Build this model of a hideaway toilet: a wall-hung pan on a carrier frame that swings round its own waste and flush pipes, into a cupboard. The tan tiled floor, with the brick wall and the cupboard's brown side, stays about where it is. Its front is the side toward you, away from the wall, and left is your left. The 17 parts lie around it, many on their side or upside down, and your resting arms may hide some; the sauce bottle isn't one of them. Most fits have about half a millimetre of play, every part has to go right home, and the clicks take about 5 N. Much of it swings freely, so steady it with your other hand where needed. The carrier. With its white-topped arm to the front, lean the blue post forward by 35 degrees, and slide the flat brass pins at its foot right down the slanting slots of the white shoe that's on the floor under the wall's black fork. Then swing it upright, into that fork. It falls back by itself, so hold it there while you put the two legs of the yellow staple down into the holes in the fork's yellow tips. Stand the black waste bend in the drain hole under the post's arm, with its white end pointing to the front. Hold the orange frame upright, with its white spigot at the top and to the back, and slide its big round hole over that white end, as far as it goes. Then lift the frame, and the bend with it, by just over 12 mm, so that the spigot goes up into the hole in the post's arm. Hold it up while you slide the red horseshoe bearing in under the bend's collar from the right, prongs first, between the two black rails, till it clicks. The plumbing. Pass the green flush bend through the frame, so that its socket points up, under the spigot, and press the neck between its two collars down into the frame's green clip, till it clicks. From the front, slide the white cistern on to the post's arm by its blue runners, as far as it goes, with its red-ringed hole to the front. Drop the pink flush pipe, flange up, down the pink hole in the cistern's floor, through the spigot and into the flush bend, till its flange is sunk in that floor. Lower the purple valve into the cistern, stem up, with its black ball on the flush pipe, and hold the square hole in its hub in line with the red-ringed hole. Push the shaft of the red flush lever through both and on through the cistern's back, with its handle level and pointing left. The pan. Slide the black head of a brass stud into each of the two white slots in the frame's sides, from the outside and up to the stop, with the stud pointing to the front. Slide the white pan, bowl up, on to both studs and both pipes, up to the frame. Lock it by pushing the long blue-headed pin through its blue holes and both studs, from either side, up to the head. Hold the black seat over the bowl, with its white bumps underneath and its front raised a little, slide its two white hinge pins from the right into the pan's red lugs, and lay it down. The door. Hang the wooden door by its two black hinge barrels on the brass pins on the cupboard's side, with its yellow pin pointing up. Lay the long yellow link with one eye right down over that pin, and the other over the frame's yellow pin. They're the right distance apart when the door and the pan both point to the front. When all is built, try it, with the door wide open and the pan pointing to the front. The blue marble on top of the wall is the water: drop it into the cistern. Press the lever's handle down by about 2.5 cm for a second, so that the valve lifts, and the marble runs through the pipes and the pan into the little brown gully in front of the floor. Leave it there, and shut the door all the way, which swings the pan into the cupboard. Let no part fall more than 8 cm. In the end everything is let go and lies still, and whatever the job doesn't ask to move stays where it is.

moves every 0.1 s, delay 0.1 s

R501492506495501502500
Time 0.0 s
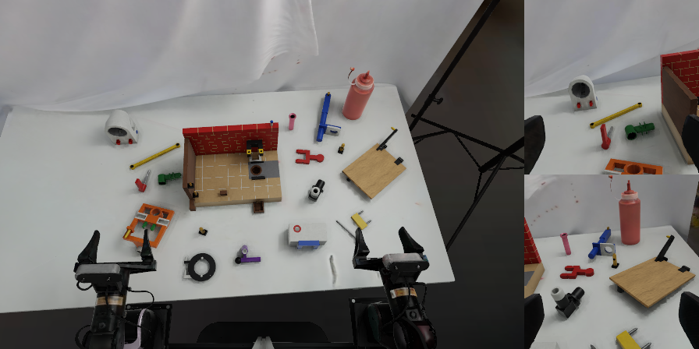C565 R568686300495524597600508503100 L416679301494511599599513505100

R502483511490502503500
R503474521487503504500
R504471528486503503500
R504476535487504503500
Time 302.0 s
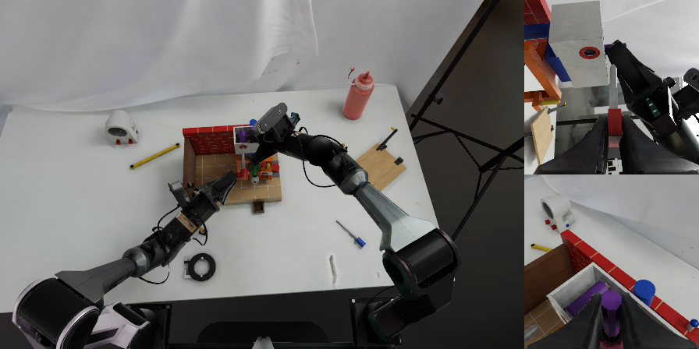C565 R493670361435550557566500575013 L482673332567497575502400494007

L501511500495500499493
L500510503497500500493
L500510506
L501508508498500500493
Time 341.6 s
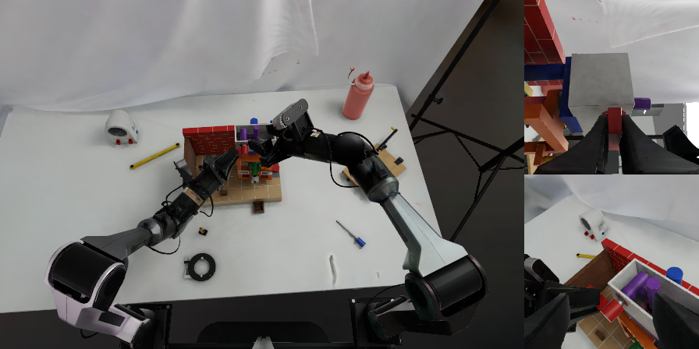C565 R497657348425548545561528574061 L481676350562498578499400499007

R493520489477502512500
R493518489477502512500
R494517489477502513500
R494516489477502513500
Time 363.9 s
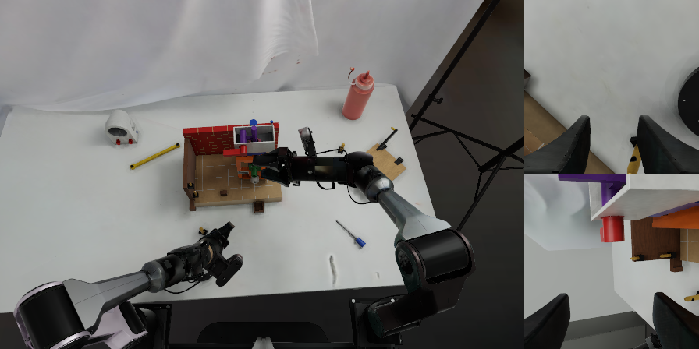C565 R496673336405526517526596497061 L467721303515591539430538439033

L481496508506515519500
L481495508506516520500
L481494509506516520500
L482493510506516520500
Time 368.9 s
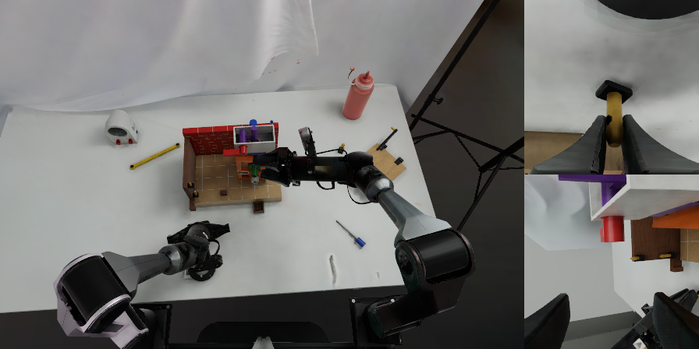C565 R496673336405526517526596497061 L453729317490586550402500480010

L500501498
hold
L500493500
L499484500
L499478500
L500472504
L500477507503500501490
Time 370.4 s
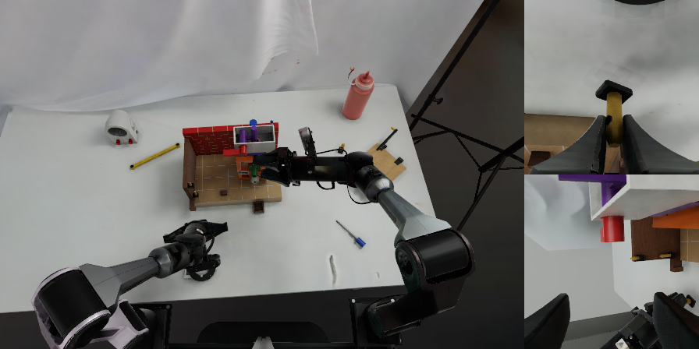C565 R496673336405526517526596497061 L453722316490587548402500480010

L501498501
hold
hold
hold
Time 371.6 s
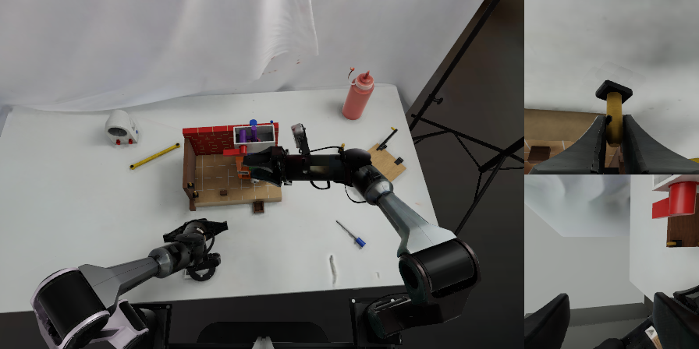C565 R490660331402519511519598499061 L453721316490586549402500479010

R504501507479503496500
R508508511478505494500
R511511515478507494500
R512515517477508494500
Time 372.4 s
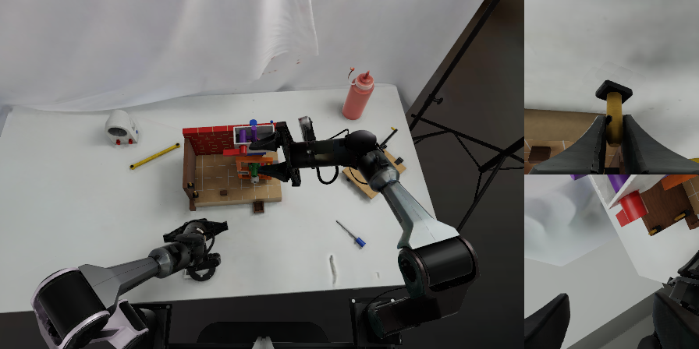C565 R495661337407534511525585453061 L453721316490586549402500479010

R515516521479513494467
R516515521479513494480
R517515522480514494500
R518515522481515495500
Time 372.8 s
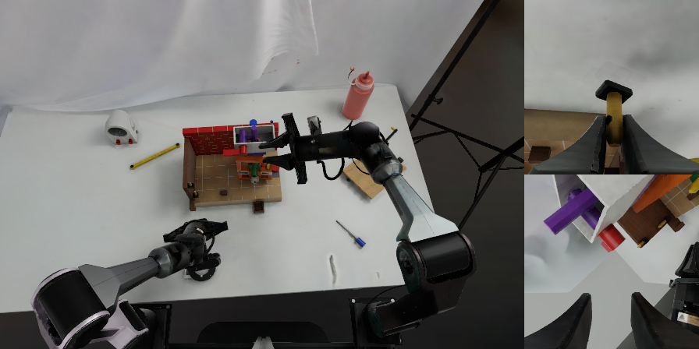C565 R499664342411543514523570432029 L453721316490586549402500479010

R518515522481516495500
R519514523481517495500
R520514523482517495500
R521514524483518495500
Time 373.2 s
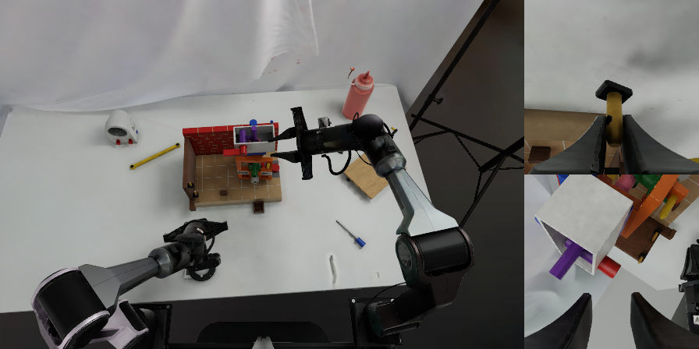C565 R505667347416551518514553416028 L453721316490586549402500479010

R522514524483518496500
R522515524483519496500
R522515523483519496500
R515527519484516496500
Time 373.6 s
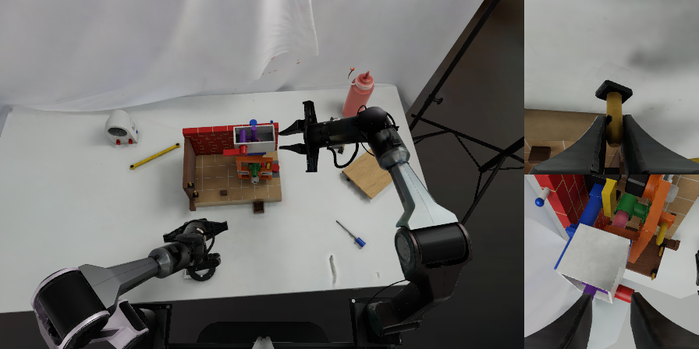C565 R511670353422559522500535406028 L453721316490586549402500479010

R509539515484513497500
R505536511488508498500
R500539505490504498500
R496544500491501498500
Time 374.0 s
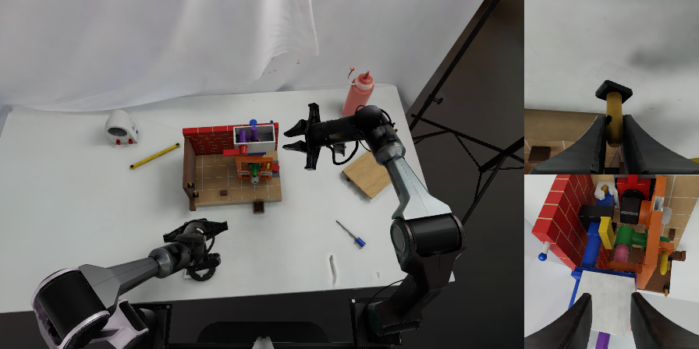C565 R513678357427565522489521403028 L453721316490586549402500479010

R493548497491500498500
R491550494491498498500
R489549492492497498500
R490542492493498499500
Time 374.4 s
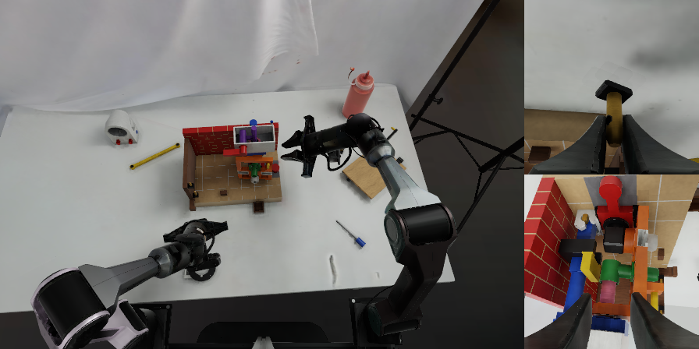C565 R512691356428568515490512401028 L453721316490586549402500479010

R491538492494498499500
R492534492495499499500
R493531493495499499500
R493527493496499499500
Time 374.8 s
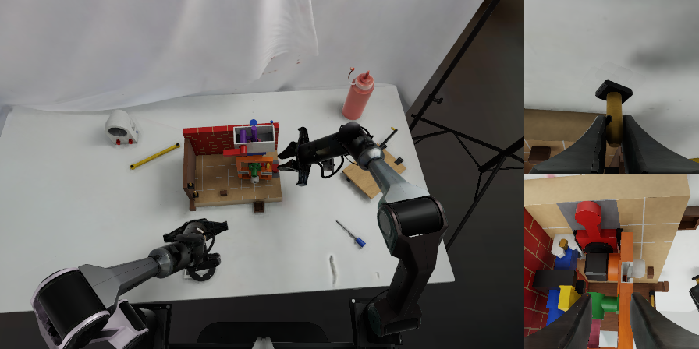C565 R510701353428569510492506401028 L453721316490586549402500479010

R495521495497499499500
R495518496
R494517497
R494517497498500499500
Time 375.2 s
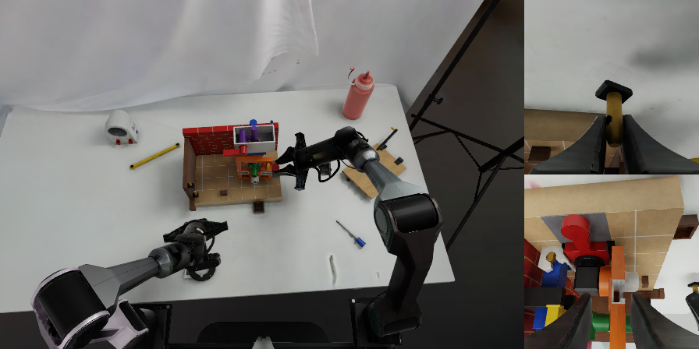C565 R509705352429570508493504400028 L453721316490586549402500479010

R494518497
R494518497
R494517497498500499500
R495516497
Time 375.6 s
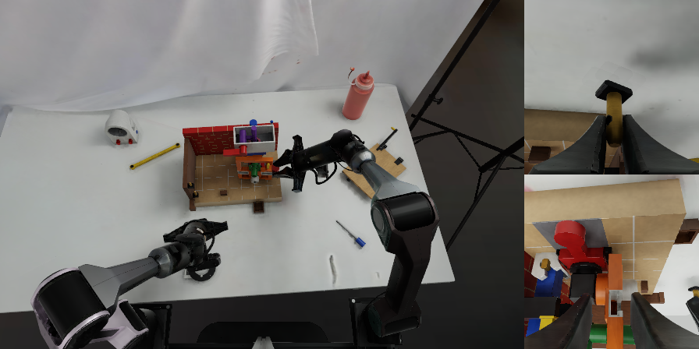C565 R507708351429570507493503400028 L453721316490586549402500479010

R497513497
R498511498
R499510498
R499509498
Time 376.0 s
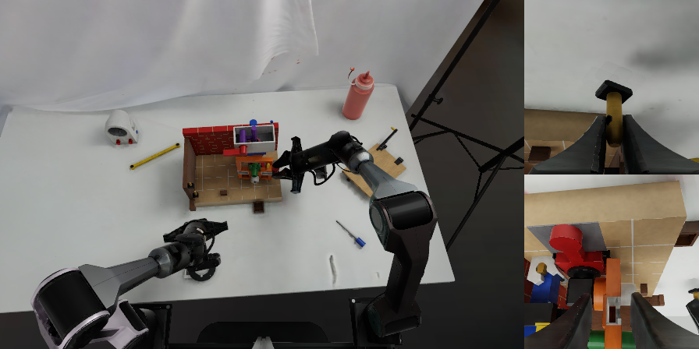C565 R507709351429570507493503400028 L453721316490586549402500479010

R498509498
R499508498
R499505499
R500502500
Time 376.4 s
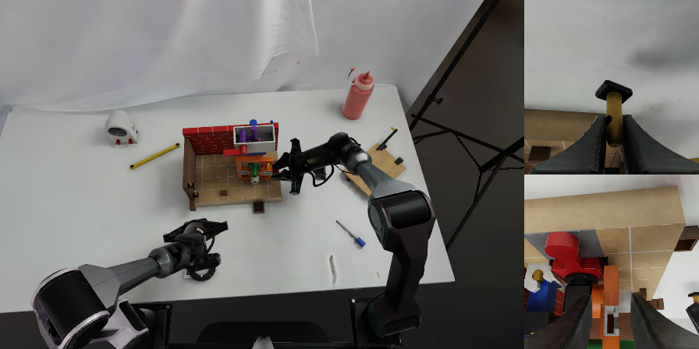C565 R506711351429570506493502400028 L453721316490586549402500479010

hold
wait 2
R495504500499499500500
R492507501
R491507502
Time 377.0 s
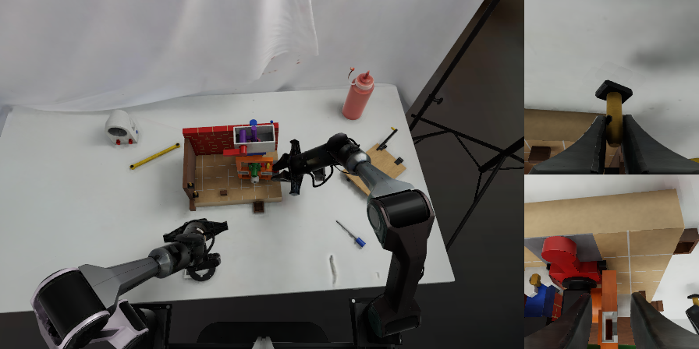C565 R506713350429571505494501400028 L453721316490586549402500479010

R492504504
R492502505
R493501505
R493501505
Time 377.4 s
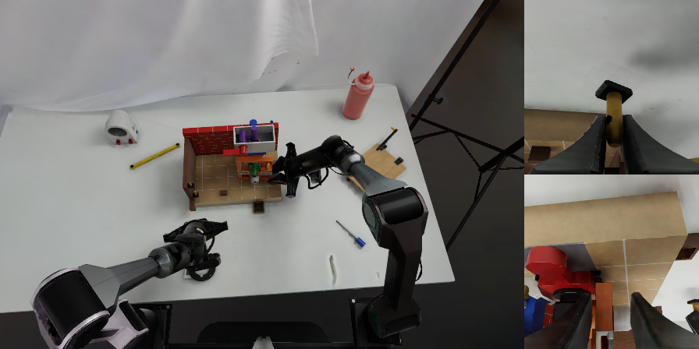C565 R503716350430571504494499400028 L453721316490586549402500479010

R493502505
R493502505
R495500504
R497497504
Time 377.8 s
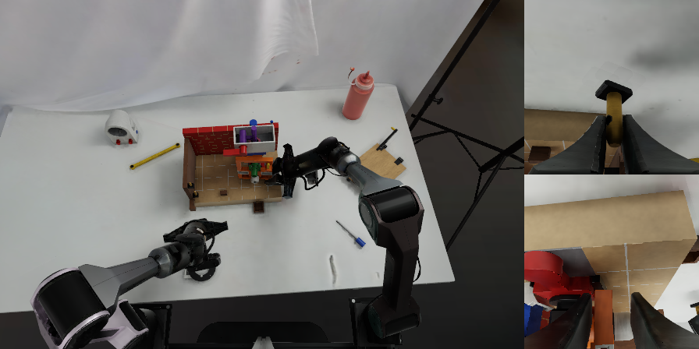C565 R502718350430571504494499400028 L453721316490586549402500479010

R499496504502500501472
R499496504502500501472
R499496504501500501487
R499496503501500501488
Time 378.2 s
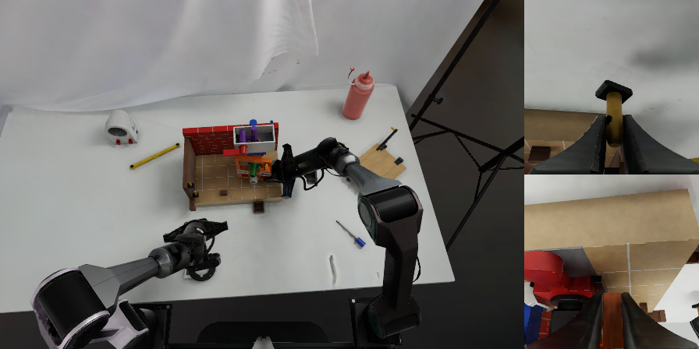C565 R501718350429571504494500400013 L453721316490586549402500479010

R499496503501500501488
R499497502501500501488
R499497502
R499497501
R499497501
R499497501
R500497501
R500498501
R499498500
R499498500
hold
L504503499498495495490
L508505497497490489490
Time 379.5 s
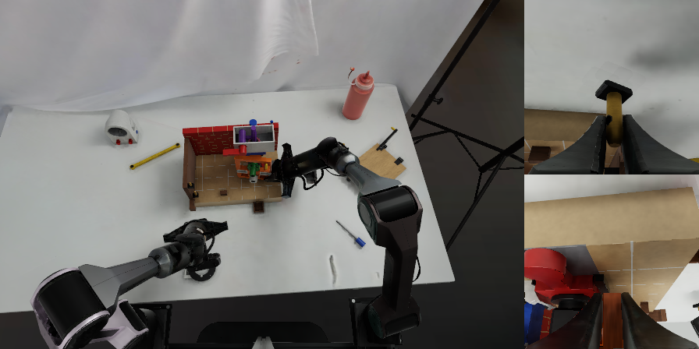C565 R501718351429570505494500400013 L453721316490586549402500479010

L513507496496486484490
L515508496496484481490
L516508497496483481490
L515508498495482481490
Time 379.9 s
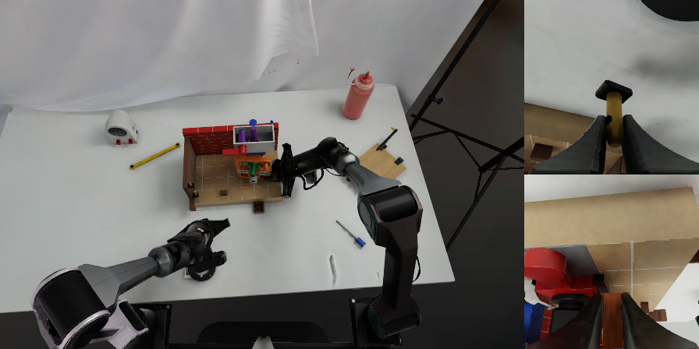C565 R501718351429570505494500400013 L457722315498589546408516465010

L514508498494482482490
L515507498494482482490
L516506499495482482490
L516505500495482482490
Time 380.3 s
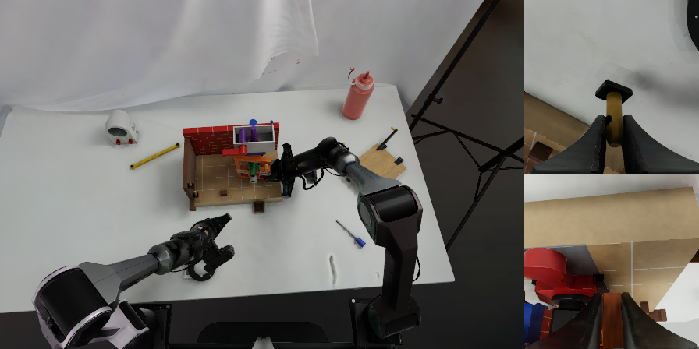C565 R501718351429570505494500400013 L461724314505590543418528450010

L515504501495482482490
L516503502495482481490
L516502503495482481490
L516501504495482481490
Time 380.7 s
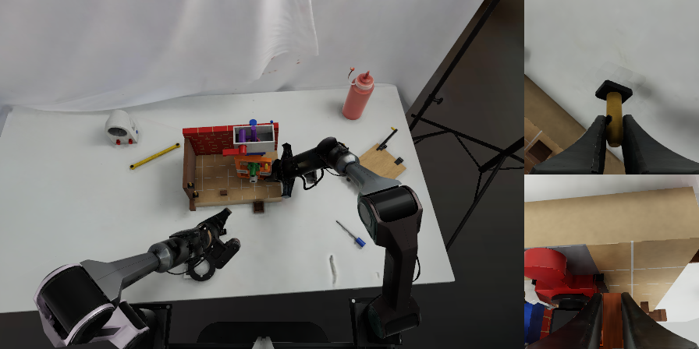C565 R501718351429570505494500400013 L465724315514590541435540435010

L515501504494482482490
L515500505494481482490
L515499506495481481490
L515498508495481481490
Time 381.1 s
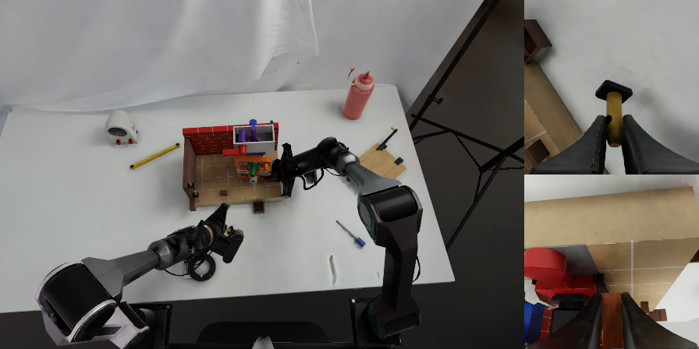C565 R501718351429570505494500400013 L470724315522589540456546423010

L515497509495482481490
L514497509495482481490
L514495510495481481490
L513494511495481481490
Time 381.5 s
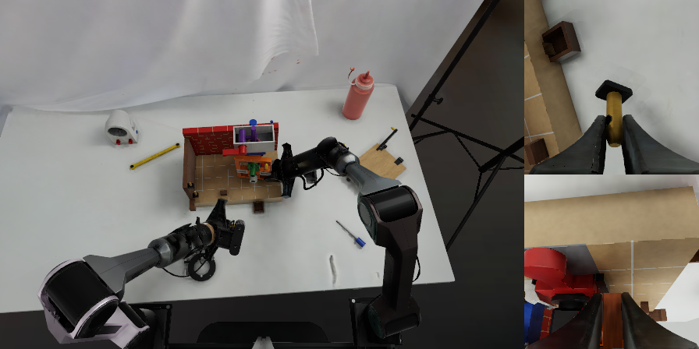C565 R501718351429570505494500400013 L474723317531586541480548415010

L512494512495481481490
L512493514495482481490
L511492514495482481490
L511491515495483481490
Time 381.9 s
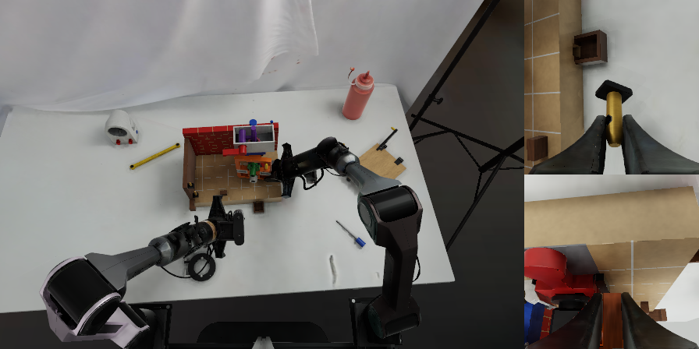C565 R501718351429570505494500400013 L477721320537581545507546411010

L511490515495483481490
L510490515496483480490
L509489516496483480490
L508489517496483480490
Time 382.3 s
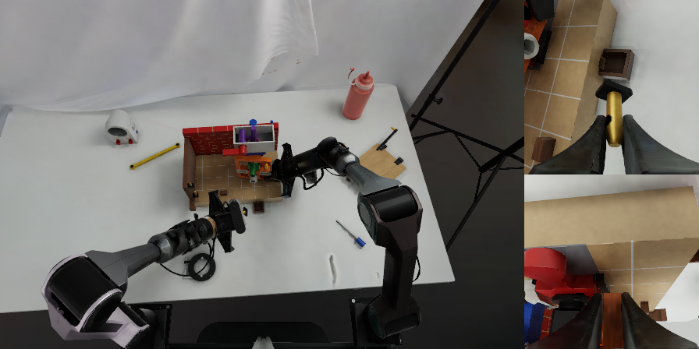C565 R501718351429570505494500400013 L480718324543576548530539413010

L506489517495482480490
L506488518496482480490
L506490517495482480490
L506492515495482480490
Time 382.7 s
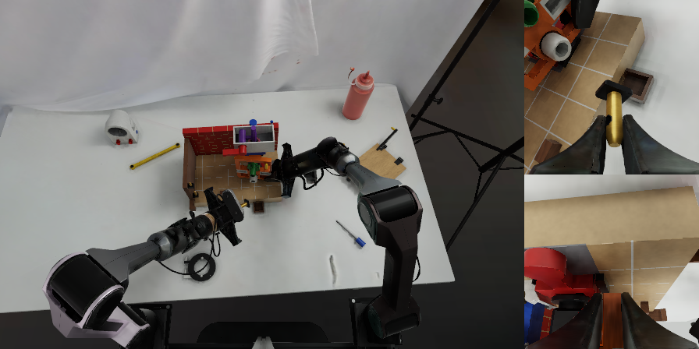C565 R501718351429570505494500400013 L482716328548570553551527419010

L505494514494482481490
L504495513495482481490
L502496513495482481490
L501496514495482481490
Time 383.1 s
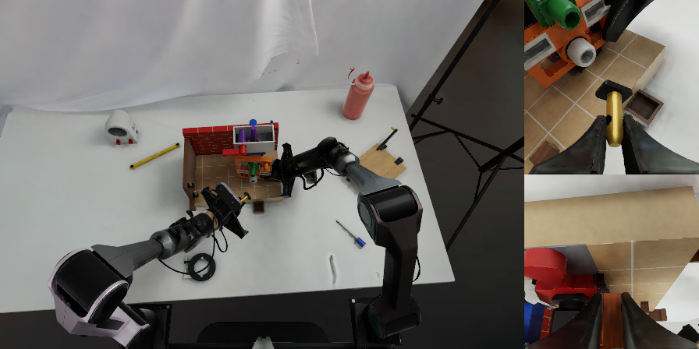C565 R501718351429570505494500400013 L483714331549564559569512429010

L499497513494482481490
L497498512494482482490
L495499512495482482490
L494499512496482482490
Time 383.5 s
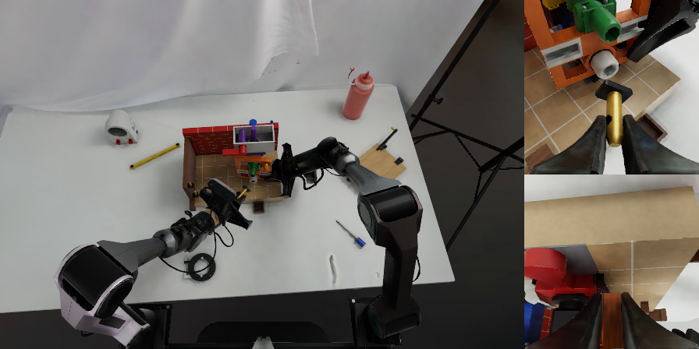C565 R501718351429570505494500400013 L483713336549558565583492445010

L492499513496482482490
L491499513496482482490
L489498513497481482490
L487499513497481483490
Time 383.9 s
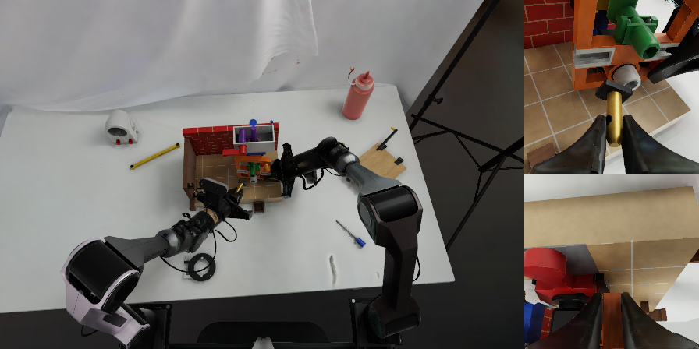C565 R501718351429570505494500400013 L481713339546552572589474463010

L485499513498481483490
L485499513498481483490
L484499512499482484490
L484499511499483486490
